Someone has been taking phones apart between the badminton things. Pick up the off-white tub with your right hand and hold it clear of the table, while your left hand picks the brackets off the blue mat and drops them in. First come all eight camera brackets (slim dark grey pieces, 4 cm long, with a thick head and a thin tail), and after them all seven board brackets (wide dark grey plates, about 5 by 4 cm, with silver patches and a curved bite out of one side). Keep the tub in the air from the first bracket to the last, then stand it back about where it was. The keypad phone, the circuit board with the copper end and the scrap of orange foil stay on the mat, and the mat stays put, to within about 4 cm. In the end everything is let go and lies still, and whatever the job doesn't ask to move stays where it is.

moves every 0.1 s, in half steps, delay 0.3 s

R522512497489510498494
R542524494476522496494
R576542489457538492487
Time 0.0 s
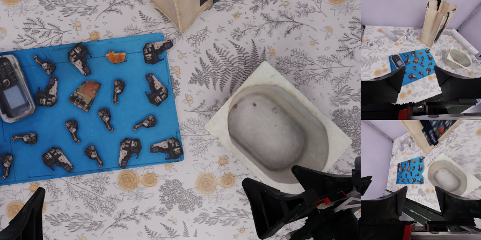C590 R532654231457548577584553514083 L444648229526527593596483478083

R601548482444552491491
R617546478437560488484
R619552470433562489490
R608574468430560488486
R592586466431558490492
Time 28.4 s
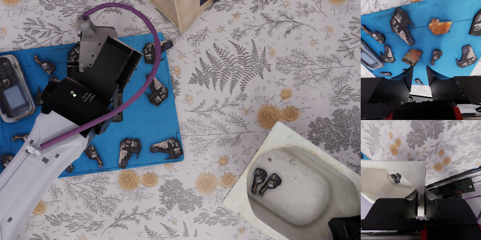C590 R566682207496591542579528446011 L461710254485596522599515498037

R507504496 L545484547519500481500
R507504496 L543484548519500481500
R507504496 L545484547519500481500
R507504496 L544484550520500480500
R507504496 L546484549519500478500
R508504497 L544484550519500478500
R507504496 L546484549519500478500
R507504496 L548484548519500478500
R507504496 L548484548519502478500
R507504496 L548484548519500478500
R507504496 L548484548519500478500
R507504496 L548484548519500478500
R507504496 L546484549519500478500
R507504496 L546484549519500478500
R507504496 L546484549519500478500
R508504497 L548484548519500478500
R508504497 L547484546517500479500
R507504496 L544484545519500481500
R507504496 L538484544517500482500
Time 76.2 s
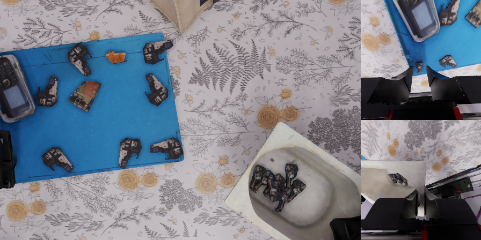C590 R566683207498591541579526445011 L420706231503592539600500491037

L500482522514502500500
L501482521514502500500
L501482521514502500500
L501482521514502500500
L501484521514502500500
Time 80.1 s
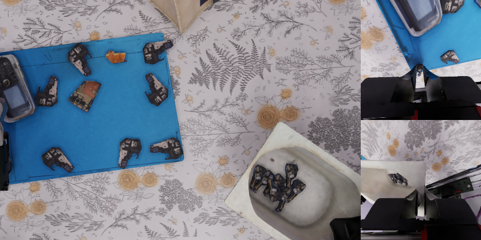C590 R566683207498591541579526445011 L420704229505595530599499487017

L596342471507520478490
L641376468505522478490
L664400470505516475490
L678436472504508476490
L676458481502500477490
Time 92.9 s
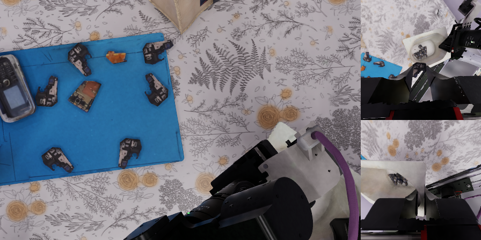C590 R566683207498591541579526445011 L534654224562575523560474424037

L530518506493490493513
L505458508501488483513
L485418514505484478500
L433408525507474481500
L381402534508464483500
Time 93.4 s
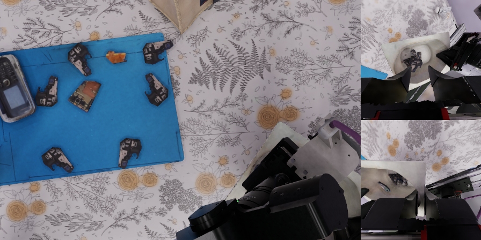C590 R566683207498591541579526445011 L542668223559578520566469431048

L336428545505456492500
L321456552502452499500
L323494551497454507506
L323528544493456514506
L333566537490456521506
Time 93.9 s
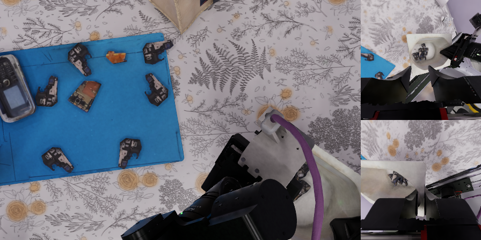C590 R566683207498591541579526445011 L525657227557575532574469441049

L341588534488456522500
L373622525488460522500
L403646523488462522500
L448664519490466518500
L483670521493470514500
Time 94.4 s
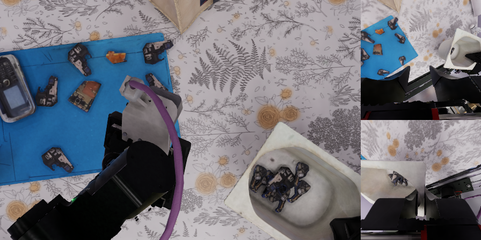C590 R566683207498591541579526445011 L490666236536583542591478465056

L505648526498474508500
L512626526501476504500
L515568523506482498500
L520526523509488492500
L517506515509492492500
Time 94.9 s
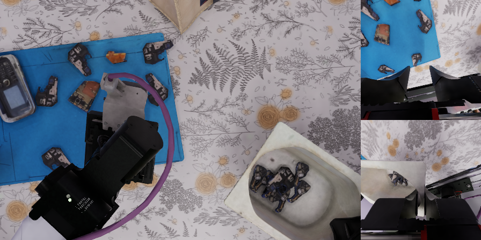C590 R566683207498591541579526445011 L478700236511593536598494484056

L513504508506494494500
L508506502504494495500
L507508500502494496500
L507508500502494496500
L506508498501494497500
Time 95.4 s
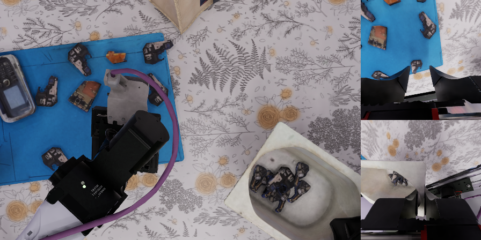C590 R566683207498591541579526445011 L479702239512591539599493487056

L506508498
L506508498
L506508498
L506508498
L505508497
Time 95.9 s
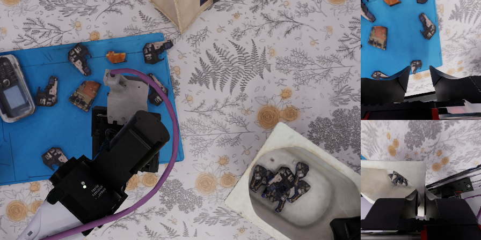C590 R566683207498591541579526445011 L480702239512591540599493487056

L503508498
L502508499
L500508500
L499508498
L482534483490500511500
L465558468479502523500
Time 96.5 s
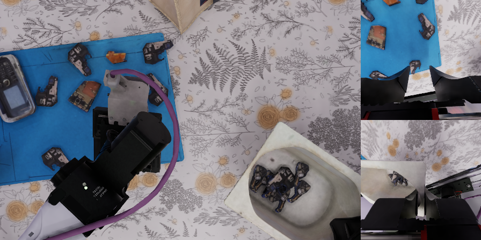C590 R566683207498591541579526445011 L480702239512591540599492489056

L463568465476502525500
L463568465478502524500
L469554470481502519500
L475544476485502517500
L483532485489502512460
L489526490492500510460
L483526489492500510460
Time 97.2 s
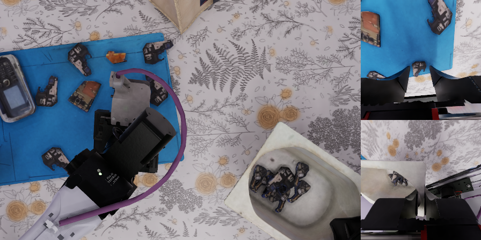C590 R566683207498591541579526445011 L477711236504595532599500489056

L482526488492500510464
L482526488492500510464
L482526488492500510464
L483526489492500510490
L482526488492500510490
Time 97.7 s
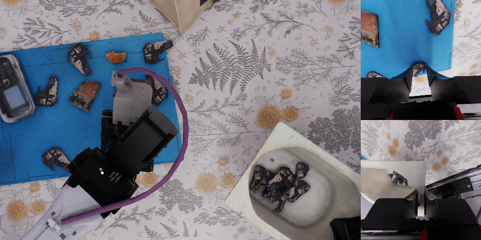C590 R566683207498591541579526445011 L478711236504595531599500489036

L482526488492500510490
L482526488492500510490
L482526488492500510490
L482526488492500510490
L482526488492500510490
L482526488492500510490
L482526488492500510490
L483488489494500506490
L483452489497500502490
L483394489498498497490
L488338493502498489490
L510294501509498477490
L516284495509496473490
L540310477501496473490
L561340462495494474490
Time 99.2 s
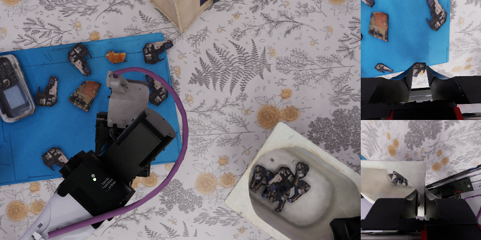C590 R566683207498591541579526445011 L477699235505595532599499489036

L601380453491494472490
L635412448489494472490
L657456448484492472490
L667478453484488472490
L674486459488486470490
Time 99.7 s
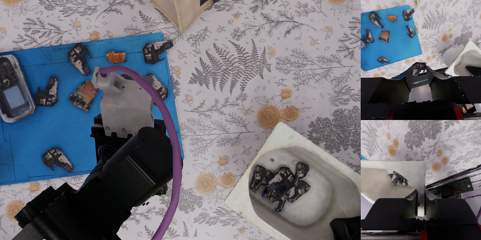C590 R566683207498591541579526445011 L491662236523588542597479489036

L677480464491486468490
L663506472489486476490
L644534480488484486490
L589566490488486503490
L543584496487488516490
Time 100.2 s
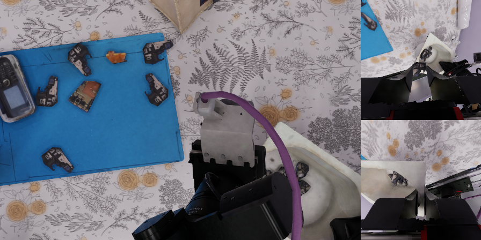C590 R566683207498591541579526445011 L526659227537585537593464492036

L504550499491492515514
L495504503495494508513
L479442516503488493513
L465404527509482485500
L418400558507470488500
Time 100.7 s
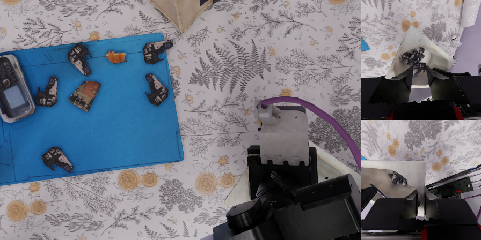C590 R566683207498591541579526445011 L541673224532589532594467499042

L378386587506458491500
L337396616507448493500
L317424626507444496500
L316464617503444505507
L331486610499446510507
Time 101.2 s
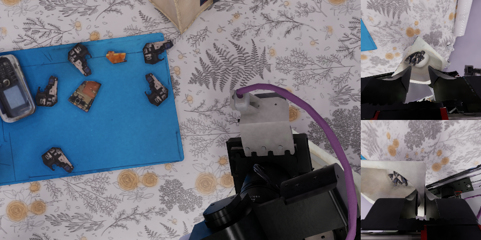C590 R566683207498591541579526445011 L534662232531587538592463510048

L354534602494448516506
L362582588488448522500
L391636557479454530500
L427666538475460531500
L466680525480468525500
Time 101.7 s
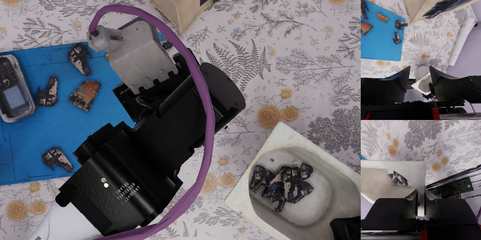C590 R566683207498591541579526445011 L499661258508589545583469546056

L487698513484472523500
L491670508489476517500
L497630514498480511500
L504568517505486504500
L503528512507492500500
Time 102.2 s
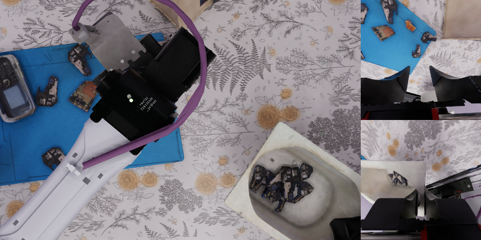C590 R566683207498591541579526445011 L489692261485594530577493564056

L499508506506494501500
L496504501
L493502497
L492502495
L491504494
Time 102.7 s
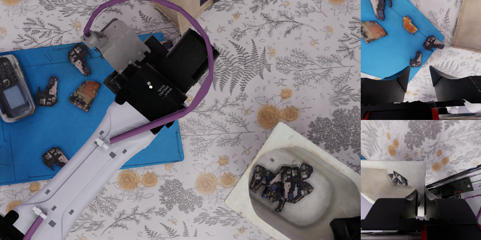C590 R566683207498591541579526445011 L490704263481594529573493569056

L491504494
L491504494
L491504494
L491504494
L491502494
L492502495
L482520480489502509500
L474538464479506516500
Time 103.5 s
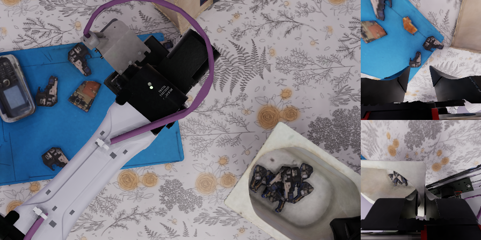C590 R566683207498591541579526445011 L490704263481594530572493569056

L470548462478506517500
L473556463476504518500
L475552466479504516500
L479546471480504513500
L486526478487504509460
L489518483488504508460
L487518480488504508460
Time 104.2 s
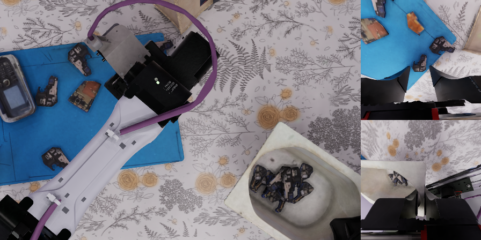C590 R566683207498591541579526445011 L488711261476594524572501569056

L484518479487504509464
L484518479487504509464
L484518479487504509464
L484518479487504509490
L484518479487504509490
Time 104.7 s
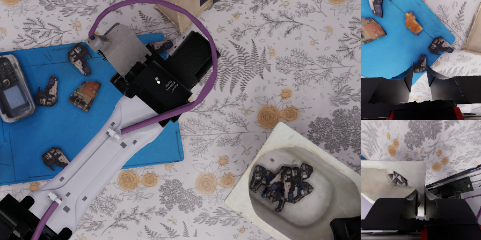C590 R566683207498591541579526445011 L488711261476594525572500569036

L484518479487504509490
L484518479488504508490
L484518479488504508490
L484516479488502508490
L484516479488502508490
L484518479488502508490
L484516479490502507490
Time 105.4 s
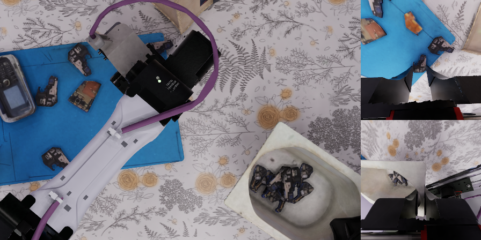C590 R566683207498591541579526445011 L488711261476594524573501569036

L484516479490502507490
L484482479492504503490
L486446478494508499490
L487388480499510491490
L487332480503514486490
L507280486513514472490
L532244501527516461490
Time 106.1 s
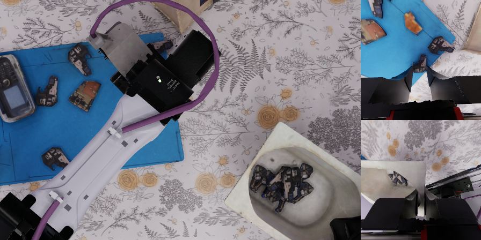C590 R566683207498591541579526445011 L488710260475594523574503567036

L560250482535520448490
L577276457539524443490
L607326423528530448490
L640356407519532452490
L661396402515534454490
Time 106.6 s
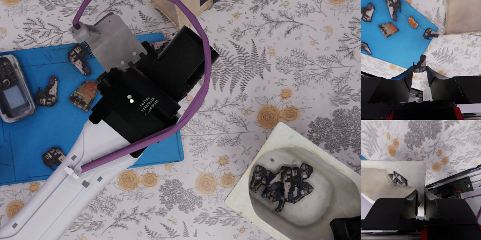C590 R566683207498591541579526445011 L490681257488595529580492559036

L666420404514530452490
L664444403514526452490
L671444410516522447490
L663474425513516454490
L653508434506514462490
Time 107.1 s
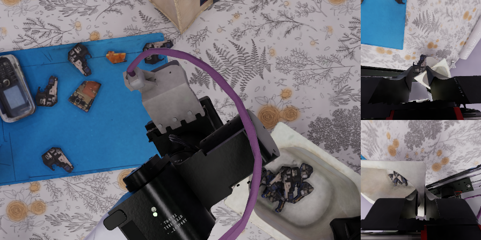C590 R566683207498591541579526445011 L513664237514593535589473537036

L611538466500504478490
L577550490497498488490
L548514507498492487514
L535472513502492482513
L510414515508488471513
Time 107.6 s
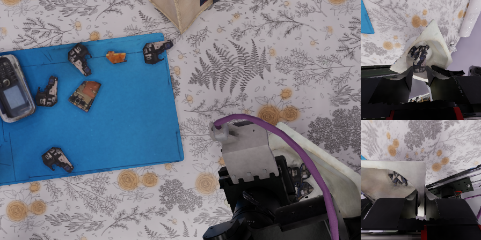C590 R566683207498591541579526445011 L536673219525592531592467521036

R499498506 L487380516513488468500
R499496506 L432370523515482469500
R499496506 L377360530519478471500
R499498506 L332376538519474478500
R503498508 L304410540516474492500
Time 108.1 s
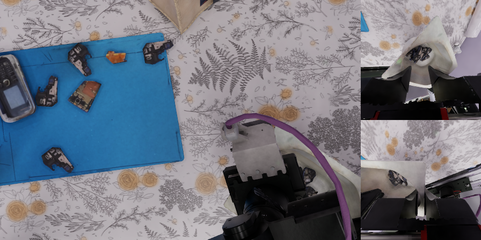C590 R567683206498592540580525445011 L537675219525592531592467523048

R504498507 L303452542513476501500
R503498505 L319470541514480503500
R505498504 L323474539514484503506
R504498502 L322468538517484501506
R505498504 L320468536519486500505
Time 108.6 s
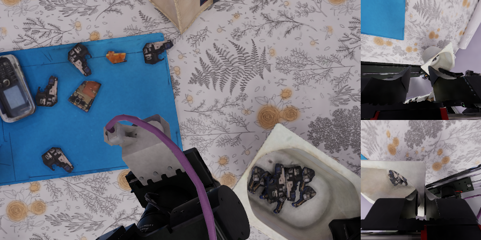C590 R566683207497591540579527445011 L504663224521590538587465536048

R502498503 L320474531518486502500
R502498503 L331506529516488506500
R502498503 L341534527512490511500
R505498504 L375582524509492513500
R505498504 L408610531510494512500
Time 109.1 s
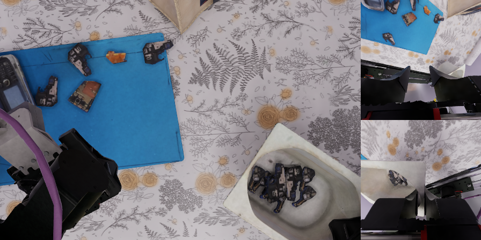C590 R566683207497591540579527445011 L462665230504591541583474549055

R504498502 L455634537514494510500
R502498503 L482642545518492510500
R502498503 L499616558524492508500
R502498503 L509592566528490506500
R504498502 L516540568533490500500
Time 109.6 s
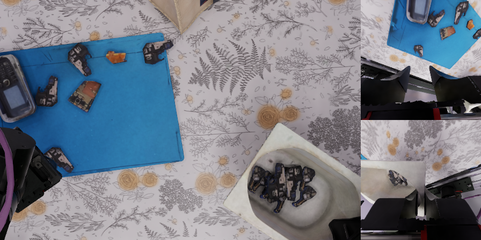C590 R566683207497591540579527445011 L441689226489595528582493556055

R505498504 L520502568536490493500
R504498502 L518482560534490490500
R502498503 L514478551530492490500
R502498503 L511478543526492493500
R504498502 L511480538523492492500
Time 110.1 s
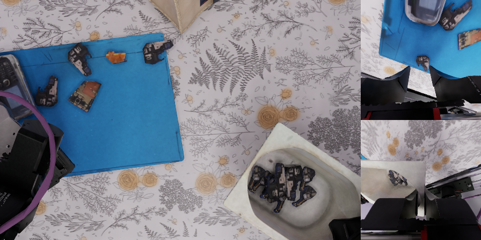C590 R566683207497591540579527445011 L440707228482594528582499557055

R504498502 L510480537523492492500
R504498502 L510480537523492492500
R504498502 L510480537523492492500
R504498502 L509480535523492492500
R504498502 L509480535523492492500
R502498503 L509480535523492492500
R502498503 L509480535522492493500
R502498503 L509480535522492493500
R504498502 L507480533522492493500
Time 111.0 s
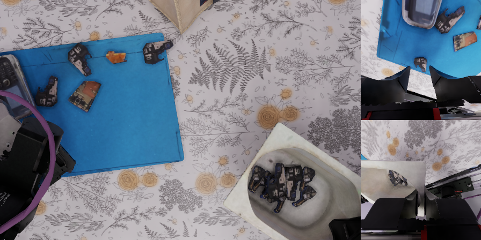C590 R566683207498591540579526445011 L440706230482594529582498557055

R504498502 L509480535522492493500
R504498502 L509480535522492493500
R504498502 L507480533522492493500
R504498502 L507480533522492493500
R504498502 L509492539521486491500
R502498503 L510506544517482489500
L509516539513482491500
L507520533510484493500
L506516527508488495500
L506516524507488496500
L505518523507488496460
L504520521507488496460
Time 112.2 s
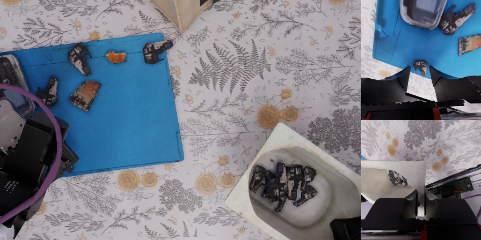C590 R566683207498591540579526444011 L440710230480595525581501559055

L498516518509490499460
L493520512507488500464
L493518512507488500464
L493518512507490500464
L493518512507490500490
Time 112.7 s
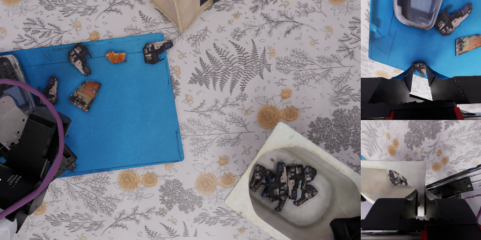C590 R567683207498591541579526444011 L442711231482595524581500559036

L493518512507490500490
L493518512507488500490
L493518512507490500490
L493518512507488500490
L493518512507490500490
L493518512507490500490
L493516512507490500490
L493516512507488500490
L493478512511492498490
L493442512513496494490
L494384513518502491490
L498326518523506485490
L521280532534514475490
L534272523533518474490
L568304498523526473490
L598330486517530475490
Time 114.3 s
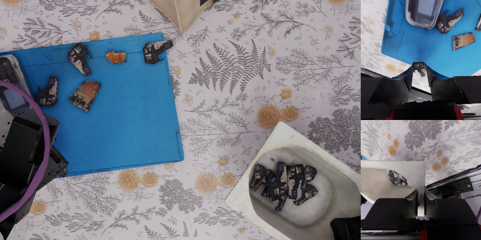C590 R567682207498591541579526445011 L440698231483595526582498558036

L643372478514534474490
L671400480513532472490
L685436484512524471490
L691452490513518468490
L697454498515514464490
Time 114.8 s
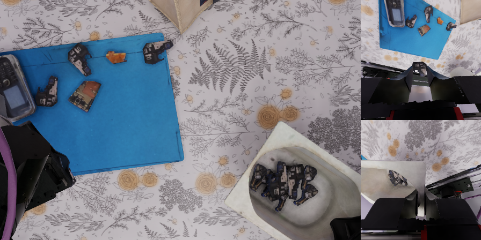C590 R567682207498591541579526445011 L456665232501592539591483539036

L703450504518514462490
L712442510520514458490
L717438511521514455490
L719436510520516454490
L718434508517516453490
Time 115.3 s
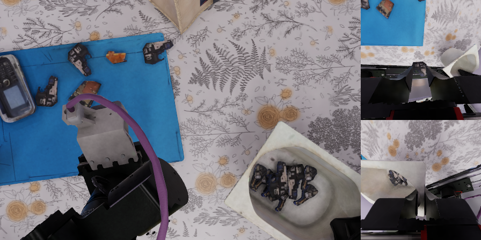C590 R567682207498591541579526445011 L490665225514593535596479518036

L702462507512516464490
L686488503506514472490
L628518502500508486490
L574536500495502496490
L529504500497496495514
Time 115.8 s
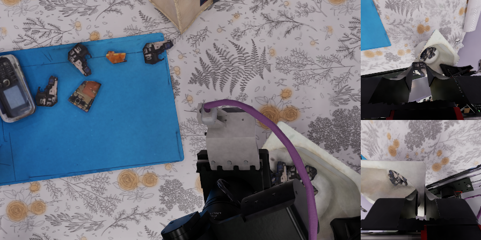C590 R567682207498591541579526445011 L528665225529589535595468502036

L521458503500496486513
L509396518509488470512
L487366528513482465500
L438366559514472467500
L396356589519464466500
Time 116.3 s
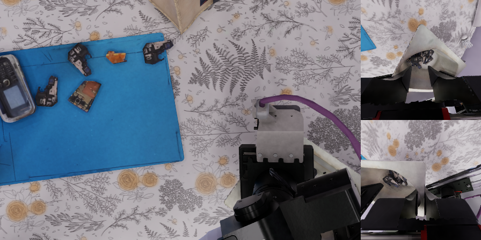C590 R567682207498591541579526445011 L538677224524592531597475499048

L357370617519458471500
L330402635518456484500
R502502496 L317444641514456496505
R502502496 L336462629513464498505
R502502496 L347464614515470497505
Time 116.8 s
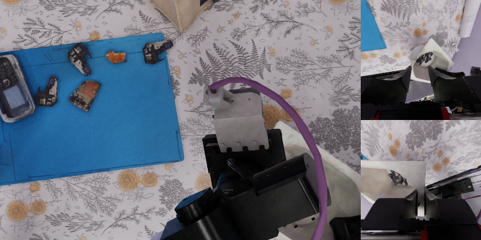C590 R566682207498591542579527445011 L519663236525590537593468516047

R499502496 L351452612518474495500
R499502496 L346446612520472494500
R499502496 L345444618523472495500
R499502496 L351470612519472500500
R499502496 L357496607517470504500
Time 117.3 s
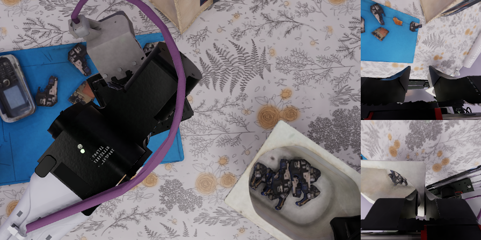C590 R566682207498591542579527445011 L489667257508592538590477537053

R499502496 L386548596514470507500
R499502496 L407596592510468512500
R499502496 L444640572507468514500
R499502496 L472654564509468513500
R499502496 L492624558515470509500
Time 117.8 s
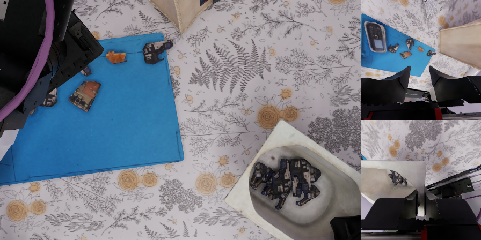C590 R566682208499591542579527444011 L459673274493593536581484556053

R499502496 L501590557522472505500
R499502496 L509532558528478499500
R499502496 L513492556531484496500
R499502496 L514470551530488495500
R499502496 L512466545527490494500
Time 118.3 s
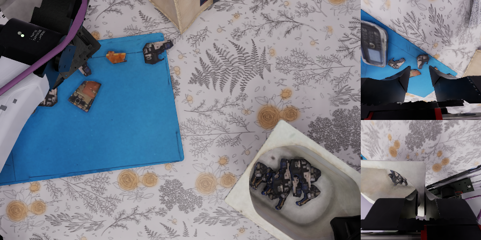C590 R567682208499591542579527444011 L451705275477595522574503567053

R501502497 L510466541526492495500
L511466538524492494500
L511468538524492494500
L510468537524492494500
L510468537523492495500
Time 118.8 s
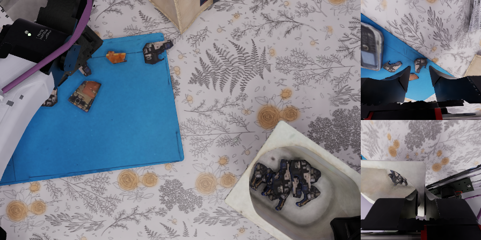C590 R567682207499591541579526444011 L451707277476594524573501569053

L509468535523492495500
L510468534523492495500
L510468534523492495500
L510468534523492495500
L509468535523492495500
L510468534523492495500
L508468531521494496500
L507470526518496495500
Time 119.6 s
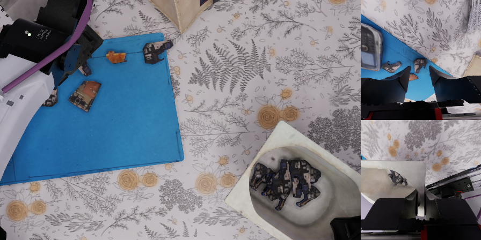C590 R567682207499591541579526444011 L452707278476594525572500569053

L507470526518496495500
L506470524518496495500
L506470524517496496500
L505470523517496496500
L506468524517496496500
